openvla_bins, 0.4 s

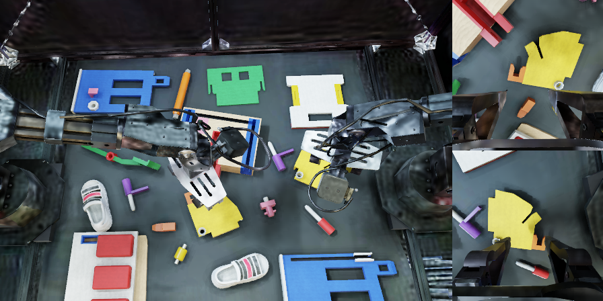R 235 28 790, 7 38 92, 94 29 -19, 48. L -68 85 750, -1 45 89, 58 73 -36, 48. Camera 837, -1 -39 -92

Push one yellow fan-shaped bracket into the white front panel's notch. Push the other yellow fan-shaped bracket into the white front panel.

135 141 126 117 81 31 198 120 123 142 116 85 39 197
